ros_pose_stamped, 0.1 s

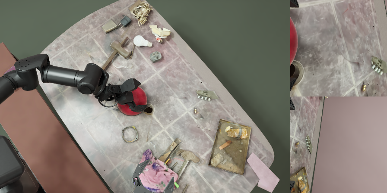R 485 -333 260, 92 28 -26, 29 -96 -1, 108. L 635 -16 46, 60 -26 -76, -39 -92 0, 108. Camera 417 -301 1476, 15 19 -97, 79 -61 0
right_pose: {position: {x: 0.4850, y: -0.3332, z: 0.2598}, orientation: {x: -0.787, y: -0.112, z: -0.599, w: 0.093}}
right_gripper: {position: 0.1078}
left_pose: {position: {x: 0.6351, y: -0.0161, z: 0.0456}, orientation: {x: 0.918, y: -0.189, z: 0.341, w: 0.069}}
left_gripper: {position: 0.1078}

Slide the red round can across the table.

left_pose: {position: {x: 0.6052, y: -0.0040, z: 0.0415}, orientation: {x: 0.925, y: -0.191, z: 0.323, w: 0.065}}
